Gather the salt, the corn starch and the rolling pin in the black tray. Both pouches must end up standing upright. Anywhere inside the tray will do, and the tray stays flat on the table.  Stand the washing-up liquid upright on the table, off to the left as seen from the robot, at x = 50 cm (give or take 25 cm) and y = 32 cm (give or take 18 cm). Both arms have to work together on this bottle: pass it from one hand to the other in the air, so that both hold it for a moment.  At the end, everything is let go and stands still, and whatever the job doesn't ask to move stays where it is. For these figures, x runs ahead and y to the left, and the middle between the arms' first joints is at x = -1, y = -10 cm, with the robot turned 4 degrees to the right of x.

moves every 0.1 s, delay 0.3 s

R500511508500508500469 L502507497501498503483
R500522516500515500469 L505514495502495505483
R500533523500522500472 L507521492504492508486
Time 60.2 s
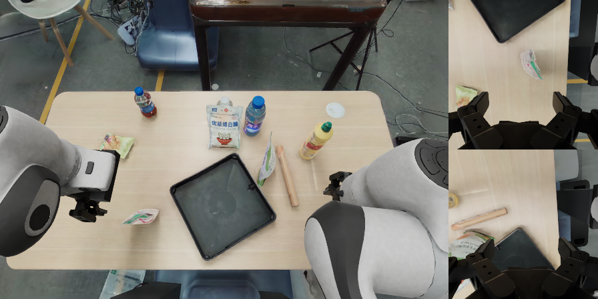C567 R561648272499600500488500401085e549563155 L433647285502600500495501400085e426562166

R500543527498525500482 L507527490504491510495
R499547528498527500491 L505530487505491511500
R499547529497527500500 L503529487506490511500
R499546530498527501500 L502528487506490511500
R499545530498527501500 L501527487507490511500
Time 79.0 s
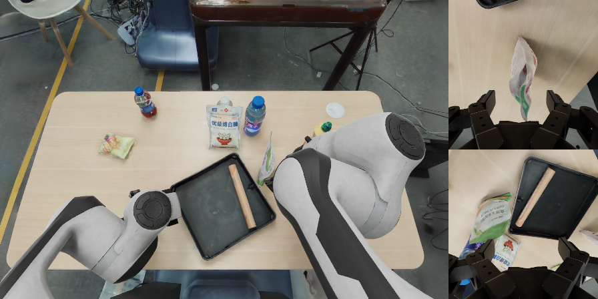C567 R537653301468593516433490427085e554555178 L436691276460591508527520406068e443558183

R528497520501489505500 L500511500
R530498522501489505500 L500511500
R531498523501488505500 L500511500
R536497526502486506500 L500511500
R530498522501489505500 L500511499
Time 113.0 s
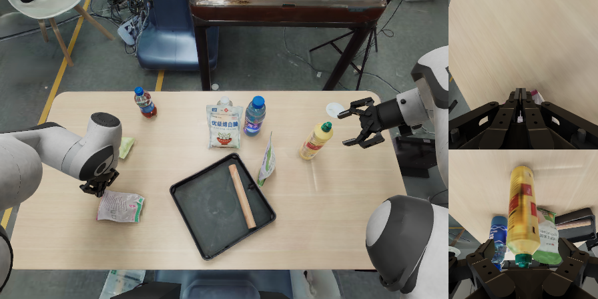C567 R591673339429571500499500400085e575582247 L394712298463584461556554563001e418568244

L497514502
L497514502
L497514502
L497514502
L497514502
R501493487500500500465 L498513501
R503487473500500500465 L500512500
R503484467500500499468 L500512500
R500482458498502499478 L500512500
R494481453496503500487 L500512500
R488482450495504500500 L500512500
R489488461496504499500 L500512500
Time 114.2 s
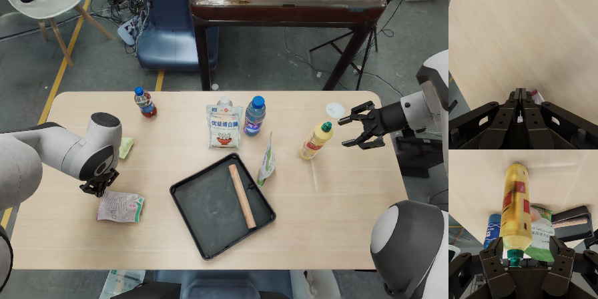C567 R591671334429570501499500400058e574578244 L394712298463584461556554563001e418568244

R482491464493506500500 L500512500
R475494465490508500500 L500512500
R468495463487509500500 L500512500
R474497471490507499500 L500512500
R471497473490507499500 L500512500
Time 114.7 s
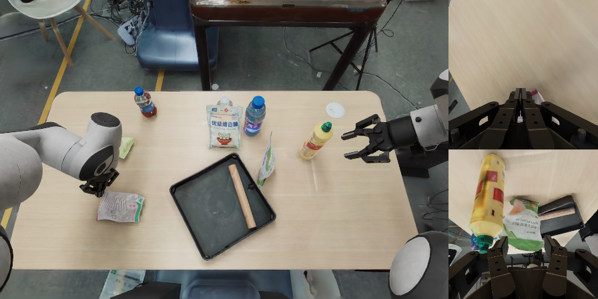C567 R588665321427568502494496400050e571569233 L394712298463584461556554563001e418568244

R467498474489509500500 L500512500
R462499473487510500500 L500512500
R470499479490508500500 L500512500
R467499480490508500500 L500512500
R465499480489509500500 L500512500
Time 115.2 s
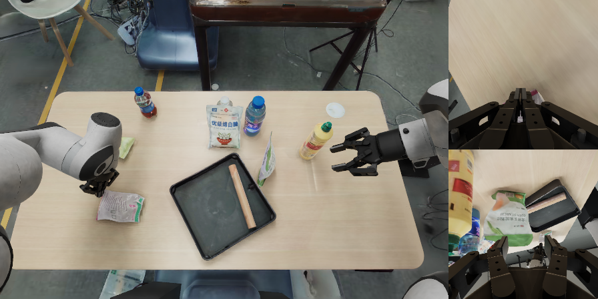C567 R576664311425566500485483403050e567563224 L394712298463584461556554563001e418568244

R459499479488511501500 L500512500
R468499484491509501500 L500512500
R465498485491509501500 L500512500
R464498485490510501500 L500512500
R458499484489512502500 L500512500
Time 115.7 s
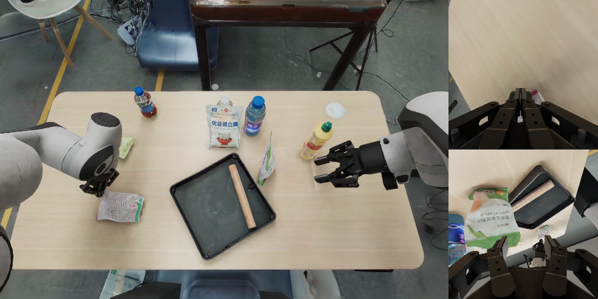C567 R564664303424565498477471407050e563559215 L394712298463584461556554563001e418568244

R467499487492509501500 L500512500
R465500487491509501500 L500512500
R463501488490510502500 L500512500
R457502488489512502500 L500512500
R466501491491509501500 L500512500
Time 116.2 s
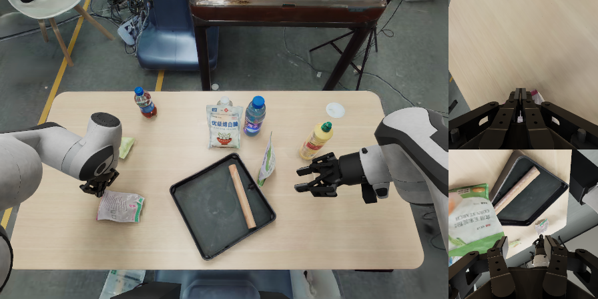C567 R551665296423563498469460414050e560557207 L394712298463584461556554563001e418568244

R465503491491509501500 L500512500
R463503492490510502500 L500512500
R457505492489512502500 L500512500
R466504494491509501500 L500512500
R465505495491509501500 L500512500
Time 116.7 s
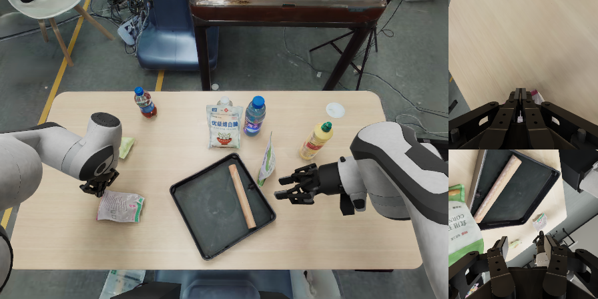C567 R537667291421561499462450422050e558555202 L394712298463584461556554563001e418568244

R463506497490510502500 L500512500
R458508497489511502500 L500512500
R466506498491508501500 L500512500
R464507498491508501500 L500512500
R462507500490509502500 L500512501
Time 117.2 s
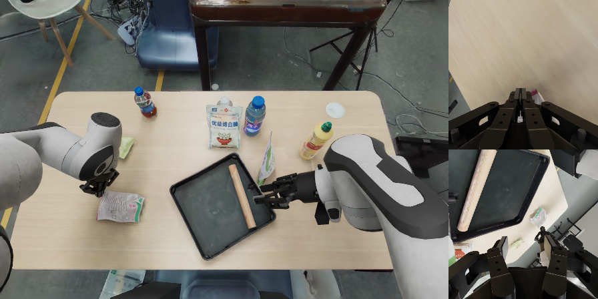C567 R524670288419559501455440434050e556555199 L394712298463584461556554563001e418568244

R457509500489511502500 L500512502
R466507500491508502500 L500512502
R465509500490508502500 L501512503
R463510502489509502500 L501512504
R457513502488510502500 L501512504
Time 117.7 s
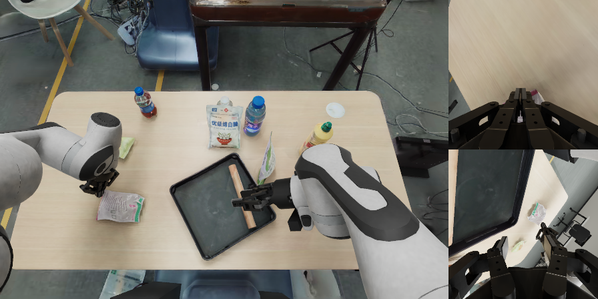C567 R510673286418557503451432446050e554555199 L394712298463584461556554563001e418568244

R465512502490507502500 L501512505
R462514502490507502500 L501512505
R460516504489509502500 L501512506
R455517504487510503500 L502512507
R463515503489507502500 L502512507
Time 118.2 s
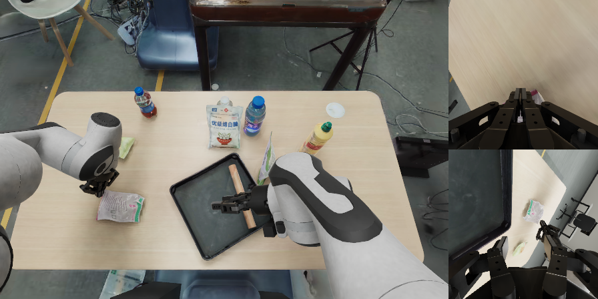C567 R496676283417555505448425458050e551555200 L394712298463584461556554563001e418568244

R462516504489507502500 L502512508
R459516507489508502500 L502512508
R453518509488510503500 L502512509
R460515509490507502500 L503512509
R458517510490507502500 L503512509
